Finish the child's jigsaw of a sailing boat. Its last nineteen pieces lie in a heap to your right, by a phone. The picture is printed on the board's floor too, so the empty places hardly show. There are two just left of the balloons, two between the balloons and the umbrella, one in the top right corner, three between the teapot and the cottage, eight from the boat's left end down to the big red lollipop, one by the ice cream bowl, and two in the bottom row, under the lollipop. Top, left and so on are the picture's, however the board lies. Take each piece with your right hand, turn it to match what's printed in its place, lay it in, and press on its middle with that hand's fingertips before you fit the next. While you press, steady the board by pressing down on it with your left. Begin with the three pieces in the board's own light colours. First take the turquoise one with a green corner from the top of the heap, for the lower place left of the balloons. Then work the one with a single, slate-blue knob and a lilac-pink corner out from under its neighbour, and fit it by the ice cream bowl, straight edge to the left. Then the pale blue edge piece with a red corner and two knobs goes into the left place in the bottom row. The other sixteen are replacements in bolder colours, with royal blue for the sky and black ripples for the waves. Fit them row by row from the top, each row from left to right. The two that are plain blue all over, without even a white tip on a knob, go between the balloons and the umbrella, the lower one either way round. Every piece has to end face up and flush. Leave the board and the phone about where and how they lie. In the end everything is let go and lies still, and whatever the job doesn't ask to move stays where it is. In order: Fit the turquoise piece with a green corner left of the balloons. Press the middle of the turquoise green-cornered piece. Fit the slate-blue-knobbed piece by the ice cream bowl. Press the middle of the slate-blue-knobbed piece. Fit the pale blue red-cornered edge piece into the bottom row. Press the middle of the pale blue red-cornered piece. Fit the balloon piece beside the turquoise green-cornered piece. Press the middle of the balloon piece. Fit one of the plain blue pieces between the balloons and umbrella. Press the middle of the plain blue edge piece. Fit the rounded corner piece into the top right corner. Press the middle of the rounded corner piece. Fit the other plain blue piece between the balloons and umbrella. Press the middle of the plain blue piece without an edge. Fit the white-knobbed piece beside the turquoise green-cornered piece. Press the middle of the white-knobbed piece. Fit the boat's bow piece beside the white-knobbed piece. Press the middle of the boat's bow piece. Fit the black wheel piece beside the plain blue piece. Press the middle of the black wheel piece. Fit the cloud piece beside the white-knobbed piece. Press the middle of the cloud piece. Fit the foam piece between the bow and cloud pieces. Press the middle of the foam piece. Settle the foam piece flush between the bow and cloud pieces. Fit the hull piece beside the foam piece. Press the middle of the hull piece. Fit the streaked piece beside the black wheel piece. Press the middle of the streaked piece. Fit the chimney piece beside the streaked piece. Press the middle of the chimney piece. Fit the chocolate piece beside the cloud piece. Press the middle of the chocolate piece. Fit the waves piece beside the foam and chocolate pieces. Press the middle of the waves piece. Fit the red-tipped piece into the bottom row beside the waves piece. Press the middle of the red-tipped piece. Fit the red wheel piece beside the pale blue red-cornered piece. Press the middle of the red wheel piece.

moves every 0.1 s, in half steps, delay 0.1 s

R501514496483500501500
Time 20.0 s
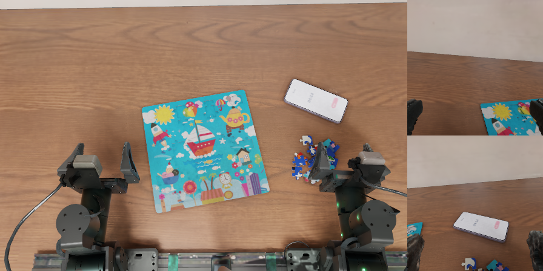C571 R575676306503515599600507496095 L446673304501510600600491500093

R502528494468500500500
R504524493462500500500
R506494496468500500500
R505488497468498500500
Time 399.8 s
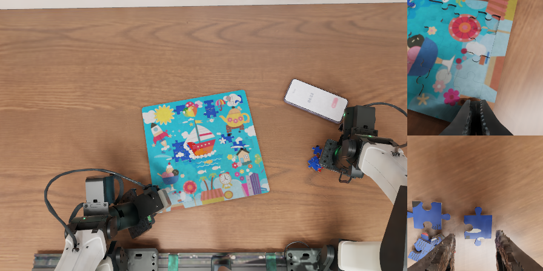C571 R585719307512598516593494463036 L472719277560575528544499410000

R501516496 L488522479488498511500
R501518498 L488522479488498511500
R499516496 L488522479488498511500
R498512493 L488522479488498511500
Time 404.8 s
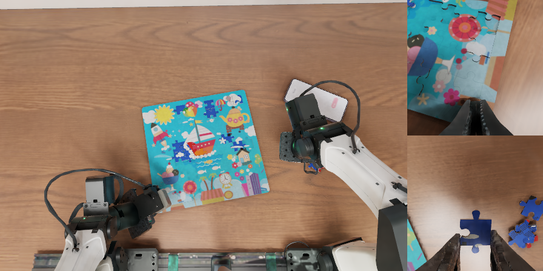C571 R556710314505597522600496494026 L472719277560575528544499410000

R417504523499488497500 L488522479488498511500
R417506521499488496500 L488522479488498511500
R423510521497488495500 L488522479489498509500
R433512518497488495500 L488522479488498511500
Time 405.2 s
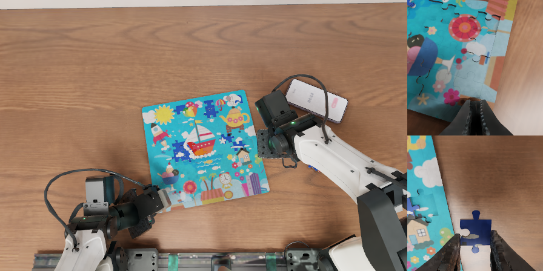C571 R542711316503598522600496504026 L472719277560575528544499410000

R446514518499490496500 L488522479488498511500
R453512514499492496500 L488522479488498511500
R466508514 L488522479488498511500
R470510515501492496500 L488522479488498511500
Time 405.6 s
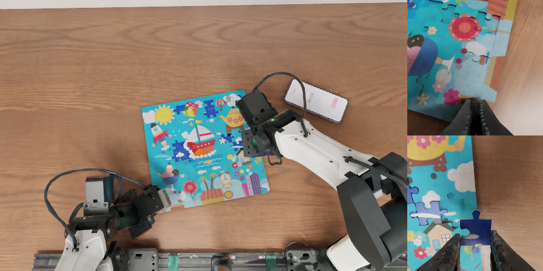C571 R534713317502598520599496511026 L472719277560575528544499410000

R473512512499490496500 L488522479488498511500
R473514512499486496500 L488522479490498511500
R470512513501484496500 L488522479488498511500
R474514515501488498500 L488522479488498511500
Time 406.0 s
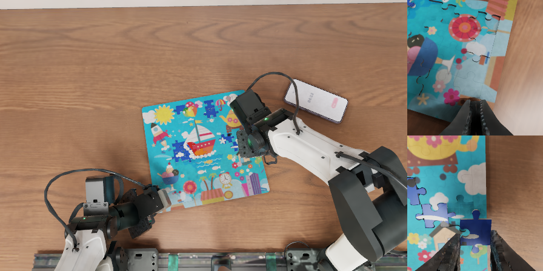C571 R532715317502598519599495515026 L472719277560575528544499410000

R479516512501492498500 L488522479488498511500
R484516511 L488522479488498511500
R484514510 L488522479489498509500
R485512508 L488522479488498511500
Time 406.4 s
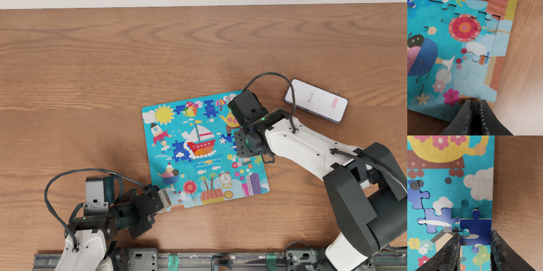C571 R531716318502598519598494518026 L472719277560575528544499410000

R485510506 L488522479488498511500
R486508504 L488522479488498511500
R485508506 L488522479488498511500
R485508506 L488522479488498511500
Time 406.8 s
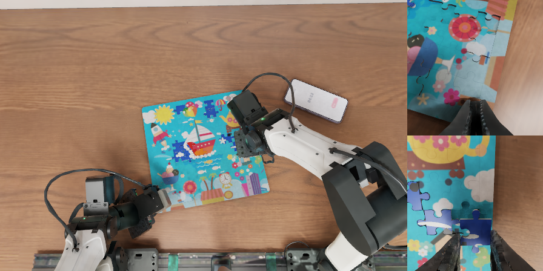C571 R531717318502598519598494518026 L472719277560575528544499410000

R487504506 L488522479488498511500
R491498508 L488522479488498511500
R496498505 L488522479488498511500
L488522479488498511500
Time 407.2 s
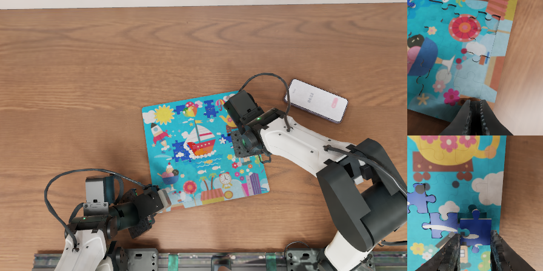C571 R529718319502598519598494520026 L472719277560575528544499410000

L488522479488498511500
L488522479488498511500
L488522479488498511500
L488522479488498511500
R500504500 L488522479488498511500
R496506499 L488522479488498511500
R497508497 L488522479488498511500
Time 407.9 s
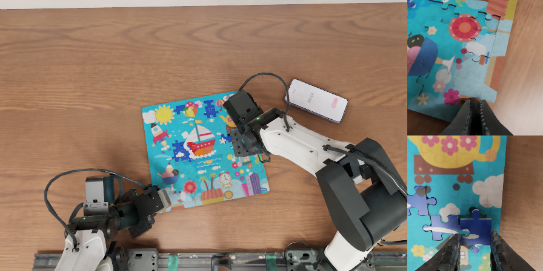C571 R529718319502598520598494520026 L472719277560575528544499410000

R499510496 L488522479488498511500
R501508496 L488522479488498511500
R502510494498500499500 L488522479489498509500
R504508493 L488522479489498509500
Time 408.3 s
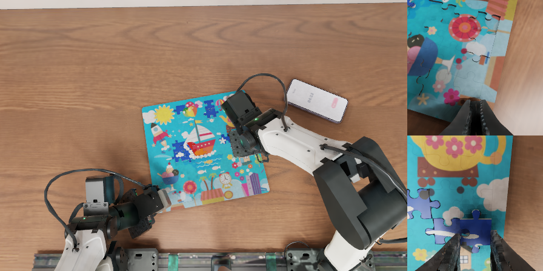C571 R528719320502598520598494520026 L472719277560575528544499410000

R504508493 L488522479488498511500
R504506493 L488522479488498511500
R505506491 L488522479488498511500
R504506493 L488522479488498511500
R504506493 L488522479488498511500
R504506493 L488522479488498511500
R504506493 L488522479488498511500
R504506493 L488522479488498511500
R504506493 L488522479488498511500
R504504495 L488522479488498511500
R501502496 L488522479488498511500
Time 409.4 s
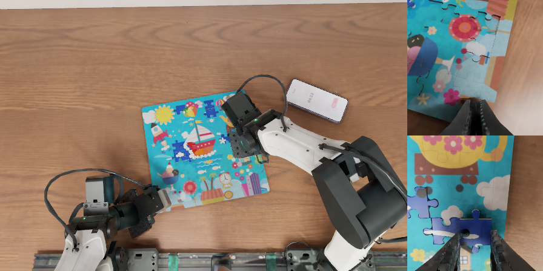C571 R529719319502598520598494520026 L472719277560575528544499410000

L488522479488498511500
L488522479488498511500
L488522479488498511500
L488522479488498511500
L488522479488498511500
L488522479488498511500
L488522479488498511500
L488522479488498511500
L488522479488498511500
L488522479488498511500
L488522479488498511500
L488522479488498511500
L488522479488498511500
L488522479488498511500
L488522479488498511500
L488522479488498511500
L488522479488498511500
L488522479490498511500
L488522479488498511500
L488522479488498511500
L488522479488498511500
L488522479488498511500
L488522479488498511500
R500500500500500500514 L488522479488498511500
R500498500500500500508 L488522479488498511500
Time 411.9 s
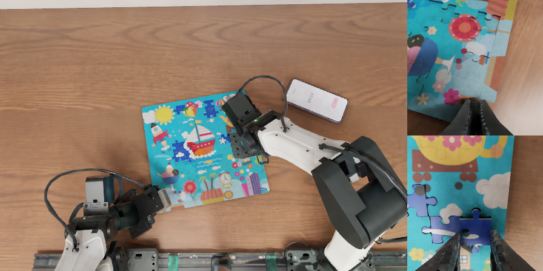C571 R529720319502598519598494520029 L472719277560575528544499410000

R499492502503500503500 L488522479488498511500
R499488504504500506500 L488522479488498511500
R497486509504500506500 L488522479488498511500
R494482517505500504500 L488522479488498511500
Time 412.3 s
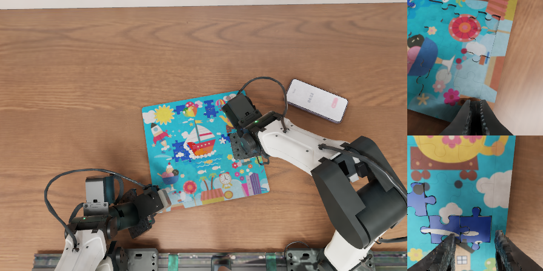C571 R529720318502598519598494521035 L472719277560575528544499410000

R495482522505500504500 L488522479488498511500
R494480525505500504500 L488522479488498511500
R492480531505500504500 L488522479488498511500
R490480530505500504500 L488522479488498511500
R491482527505500504500 L488522479488498511500
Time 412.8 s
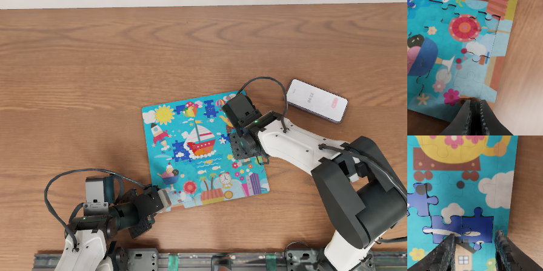C571 R528720319501598519598495521035 L472719277560575528544499410000

R495486522 L488522479488498511500
R497488520 L488522479488498511500
R497488520 L488522479488498511500
R497488520 L488522479488498511500
R498488518 L488522479488498511500
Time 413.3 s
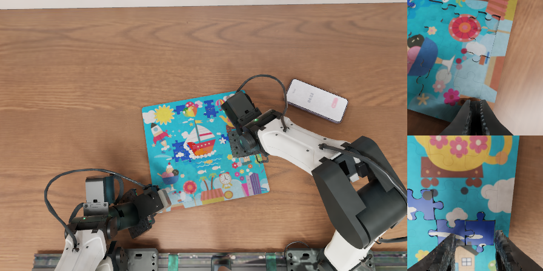C571 R527719320500598520598496520035 L472719277560575528544499410000

R501494511 L488522479488498511500
R501500504 L488522479488498511500
L488522479488498511500
L488522479488498511500
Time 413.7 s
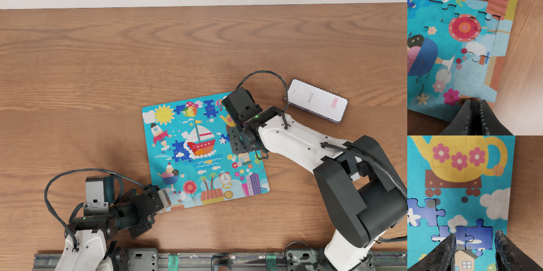C571 R527718322499598521598496520035 L472719277560575528544499410000

L488522479488498511500
L488522479488498511500
L488522479488498511500
L488522479488498511500
R500502500500500500466 L488522479488498511500
R500504500498500499466 L488522479488498511500
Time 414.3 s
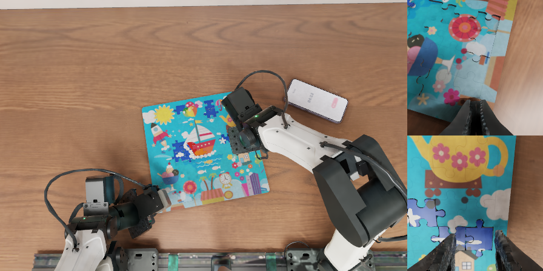C571 R527718322499598521598496520023 L472719277560575528544499410000

R501506498498500499489 L488522479488498511500
R501508498 L488522479488498511500
R501508496499500497500 L488522479488498511500
R504512495 L488522479488498511500
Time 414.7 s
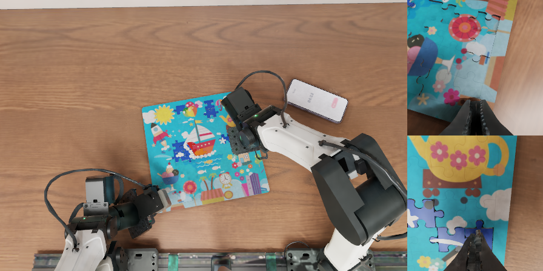C571 R527719322500598520598496520000 L472719277560575528544499410000

R504514495497500497500 L488522479488498511500
R504516493 L488522479488498511500
R505518491495500496500 L488522479488498511500
R505520491495500496500 L488522479488498511500
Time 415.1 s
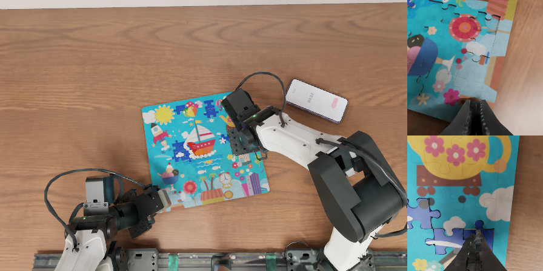C571 R527720321501598519598495520000 L472719277560575528544499410000

R505520491495500496500 L488522479488498511500
R508524490495500496500 L488522479488498511500
R508526488493500496500 L488522479488498511500
R508526488493500496500 L488522479489498509500
R508526488493500496500 L488522479488498511500
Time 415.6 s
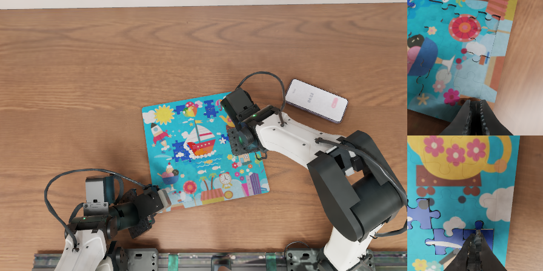C571 R527720321501598518598495520000 L472719277560575528544499410000

R508526488493500496500 L488522479488498511500
R508526488495500496500 L488522479488498511500
R508526488495500496500 L488522479488498511500
R508526488495500496500 L488522479488498511500
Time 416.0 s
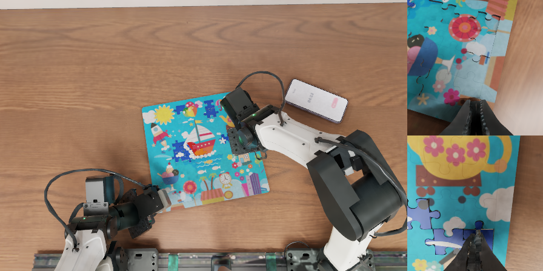C571 R527720321502598518598495521000 L472719277560575528544499410000

R508526488495500496500 L488522479488498511500
R508526488495500496500 L488522479488498511500
R508526488495500496500 L488522479488498511500
R508526488495500496500 L488522479488498511500
R508526488495500496500 L488522479488498511500
R508526488495500496500 L488522479488498511500
R508526488495500496500 L488522479488498511500
R504508495498500499500 L488522479488498511500
R497492503502500501500 L488522479488498511500
R493476508507500504500 L488522479488498511500
R491460514510500508500 L488522479488498511500
R489452513514500509500 L488522479488498511500
R488444517516500509500 L488522479488498511500
R511438512514512509540 L488522479488498511500
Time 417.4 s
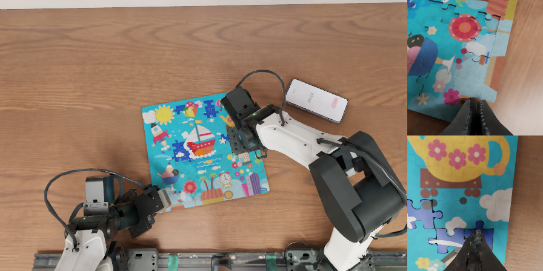C571 R527718322500598520598496520000 L472719277560575528544499410000

R537438504509524505540 L488522479488498511500
R561444499507532504534 L488522479488498511500
R575454497508532503512 L488522479490498511500
R586466489504530499506 L488522479488498511500
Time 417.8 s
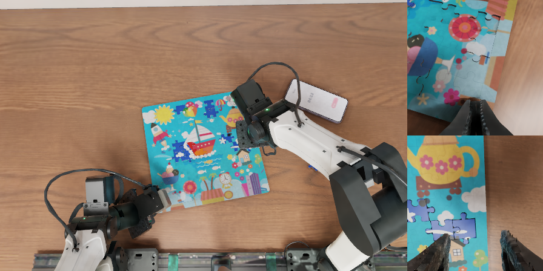C571 R532711323500597522599498511048 L472719277560575528544499410000

R570482479501522498500 L488522479488498511500
R571492475499522497500 L488522479488498511500
R578496475499522497500 L488522479488498511500
R594498472499526497500 L488522479488498511500
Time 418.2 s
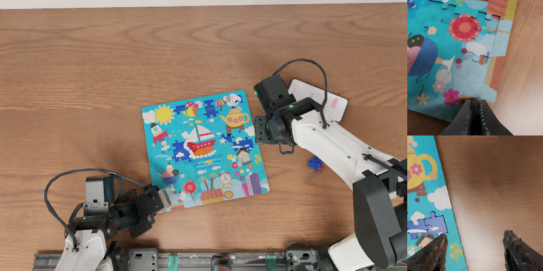C571 R544707323503597522600498498050 L472719277560575528544499410000

R569498477501520498500 L488522479488498511500
R565504475501518498500 L488522479488498511500
R572510473499518497500 L488522479488498511500
R587514472499522497500 L488522479488498511500
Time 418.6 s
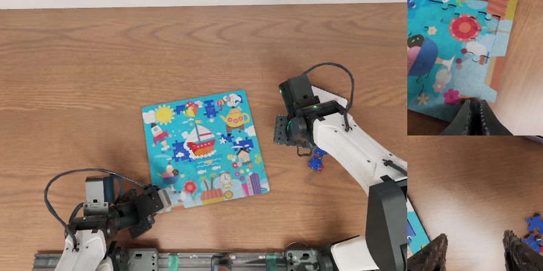C571 R556708321506598520599497485050 L472719277560575528544499410000

R562508478501514498500 L488522479488498511500
R551514479501514498500 L488522479488498511500
R546520482503514499500 L488522479488498511500
R549524478501516498500 L488522479488498511500
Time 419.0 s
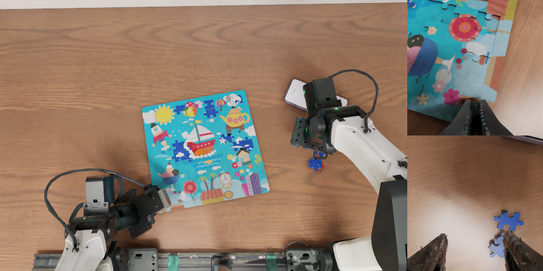C571 R567710319509598518597496474051 L472719277560575528544499410000

R543522478499514497500 L488522479488498511500
R530518480499510497500 L488522479488498511500
R523522482499512497500 L488522479488498511500
R517526480496516499500 L488522479488498511500
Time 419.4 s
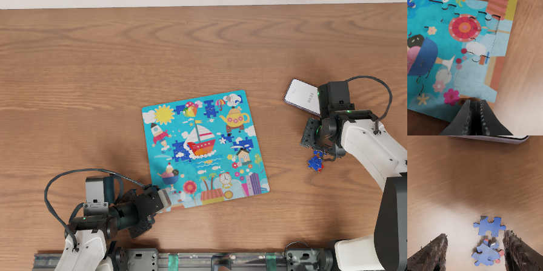C571 R573712319510598518594497467051 L472719277560575528544499410000

R518530478494518498500 L488522479488498511500
R516532476494520498500 L488522479488498511500
R514526477497518497500 L488522479488498511500
R511526478497512497500 L488522479488498511500
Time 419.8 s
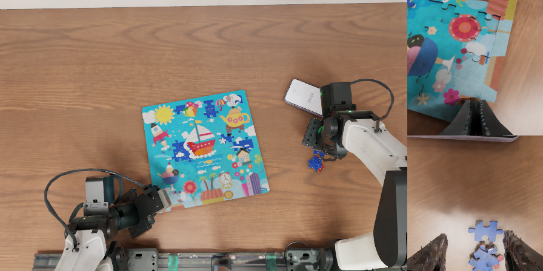C571 R575714319510598517592497461051 L472719277560575528544499410000

R509528480497508497500 L488522479488498511500
R509530478495506496500 L488522479488498511500
R508528477495506496500 L488522479488498511500
R508522477495506496500 L488522479488498511500
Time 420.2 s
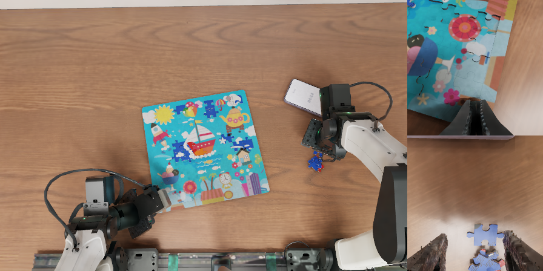C571 R575716319511598517591497459051 L472719277560575528544499410000

R508518477495506496500 L488522479488498511500
R508516477497506497500 L488522479488498511500
R507516479497506497500 L488522479488498511500
R507514479497504497500 L488522479488498511500
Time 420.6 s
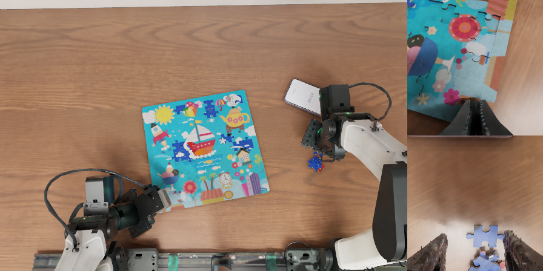C571 R575717318511598517591497458051 L472719277560575528544499410000

R505510485 L488522479488498511500
R505504491 L488522479489498509500
R503500497 L488522479488498511500
L488522479488498511500
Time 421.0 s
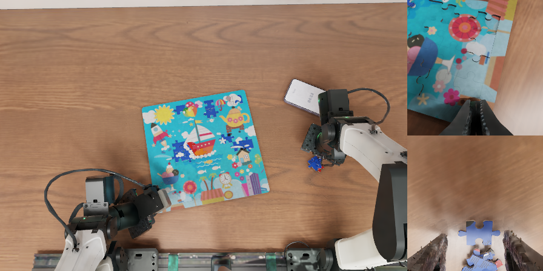C571 R576719316512598515590495457051 L472719277560575528544499410000

L488522479488498511500
L488522479488498511500
L488522479488498511500
L488522479488498511500
L488522479488498511500
L488522479488498511500
L488522479488498511500
L488522479488498511500
R501502503 L488522479488498511500
R504508501500502500500 L488522479488498511500
R504512499 L487522481488498511500
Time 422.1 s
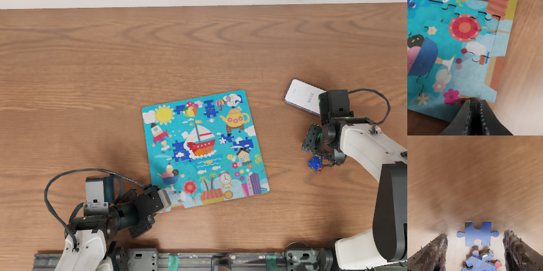C571 R576719316513598515590495456051 L472719277560575528544499410000

R503516497 L488522479488498511500
R499522496 L488522479488498511500
R500520494 L488522479488498511500
R499520491494500500500 L488522479491498509500
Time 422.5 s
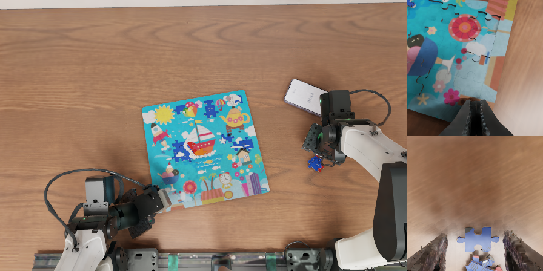C571 R577719317513598518590496456051 L472719277560575528544499410000

R499518491494500500500 L488522479491498509500
R499518491492500499500 L488522479488498511500
R499516491492500499500 L488522479488498511500
R499516491492500499500 L488522479488498511500
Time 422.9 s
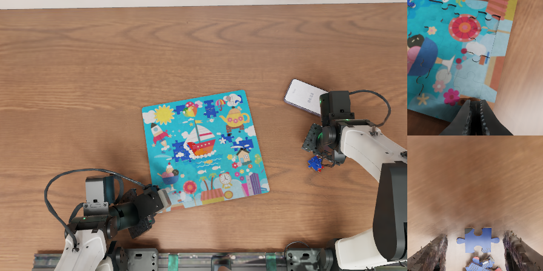C571 R577720317513598517590496456051 L472719277560575528544499410000

R499510496 L488522479490498511500
R499506497 L488522479489498509500
L488522479489498509500
L488522479488498511500
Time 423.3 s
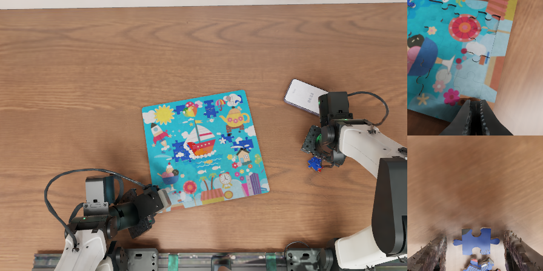C571 R577721316513598515590495456051 L472719277560575528544499410000

L488522479488498511500
L488522479488498511500
L488522479490498511500
R501500503500500500487 L488522479488498511500
R501500503500500500487 L488522479488498511500
R500500500500500500493 L488522479490498511500
L488522479490498511500
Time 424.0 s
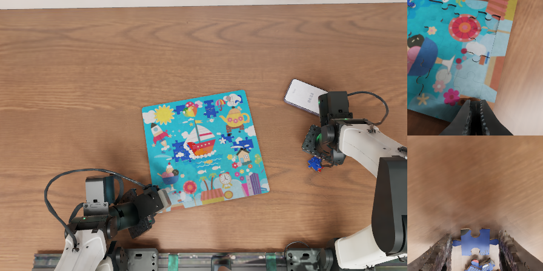C571 R577721316513598515589495456041 L472719277560575528544499410000

L488522479488498511500
L488522479488498511500
R501492504504500499507 L487522481488498511500
R501482509509500499500 L488522479488498511500
R500470513513500500500 L488522479488498511500
R500456519517500499500 L488522479488498511500
R500458519517500499500 L488522479488498511500
R499464516515500501500 L488522479491498509500
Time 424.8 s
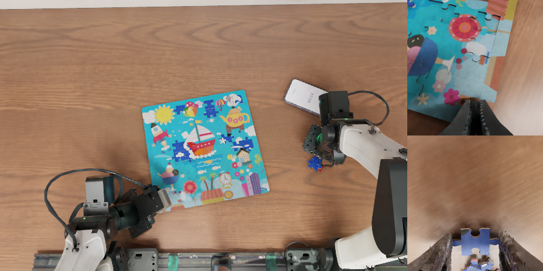C571 R577720317513598517589495455041 L472719277560575528544499410000

R498472512512500502500 L488522479488498511500
R496474511510500501500 L488522479488498511500
R496474511510500501500 L487522481490498511500
R496474511509500503500 L488522479489498509500
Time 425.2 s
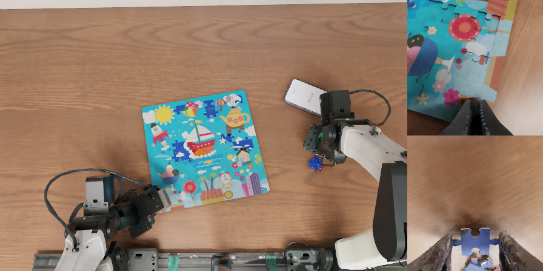C571 R577719317514597518589496455041 L472719277560575528544499410000

R497480509509500503500 L488522479488498511500
R498488506506500502500 L488522479488498511500
R497496503 L488522479488498511500
L488522479488498511500
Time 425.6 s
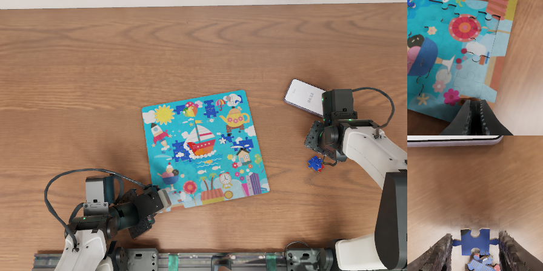C571 R577716319514597522589497455041 L472719277560575528544499410000

L488522479488498511500
L488522479488498511500
L488522479488498511500
R484494499499482502500 L488522479488498511500
R470488494500466500500 L488522479490498511500
R446482491498450499500 L488522479489498509500
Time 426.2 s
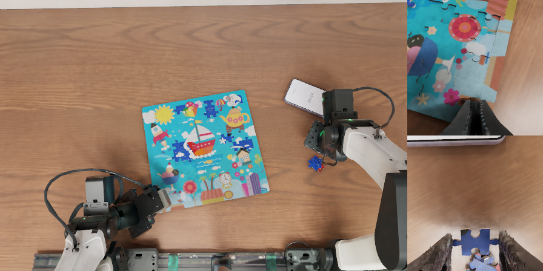C571 R577715319512597523590499457041 L472719277560575528544499410000

R426484482496442499500 L488522479489498509500
R417490477492440497500 L488522479488498511500
R415492476494440498500 L488522479488498511500
R415494478495440496500 L488522479489498509500
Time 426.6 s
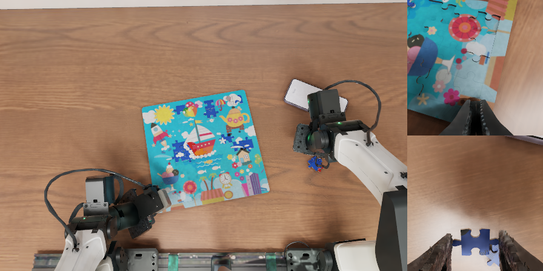C571 R565712318506597525598499483041 L472719277560575528544499410000

R416492480497440497500 L488522479490498511500
R415494482497442497500 L488522479488498511500
R414490486497442497500 L488522479488498511500
R412488492499442497500 L488522479488498511500
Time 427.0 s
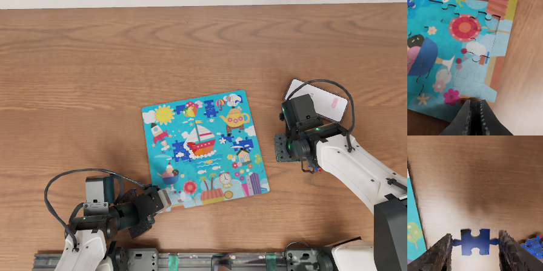C571 R552712314500597524599497512041 L472719277560575528544499410000

R411488496501440498500 L488522479488498511500
R410494493499440497500 L488522479489498509500
R411502489497440495500 L488522479488498511500
R411504487496440494500 L488522479488498511500
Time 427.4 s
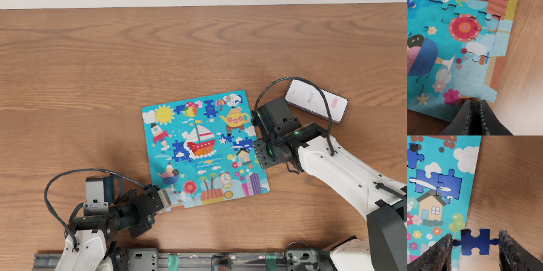C571 R538709313493597524591497540041 L472719277560575528544499410000

R411506487496442494500 L488522479488498511500
R409506489497442495500 L488522479488498511500
R410508487497440497500 L488522479488498511500
R410508485497440495500 L488522479488498511500
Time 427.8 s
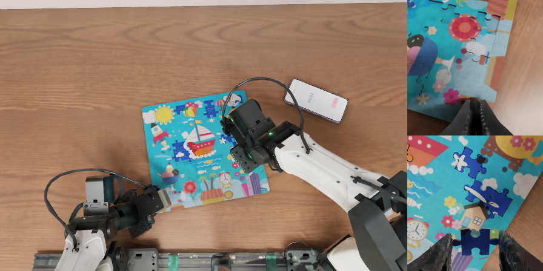C571 R524709311488597521576496565041 L472719277560575528544499410000

R410510485497440495500 L488522479488498511500
R410512485497438495500 L488522479488498511500
R410514485497438495500 L488522479488498511500
R410516485497438495500 L488522479488498511500
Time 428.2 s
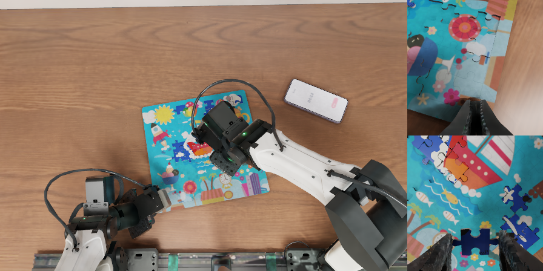C571 R510709309484597517554495584041 L472719277560575528544499410000

R409518482497438495500 L488522479488498511500
R409520482499438496500 L488522479488498511500
R417522483499442496500 L488522479488498511500
R439520486497454497500 L488522479488498511500
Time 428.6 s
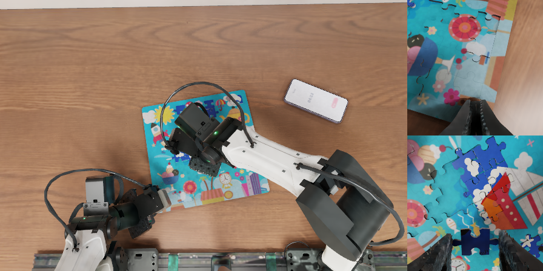C571 R495710308481598512528494596041 L472719277560575528544499410000

R449522487497458497500 L488522479488498511500
R453522489497462497500 L488522479488498511500
R454524487499462497500 L488522479489498509500
R463524485497466497500 L488522479488498511500
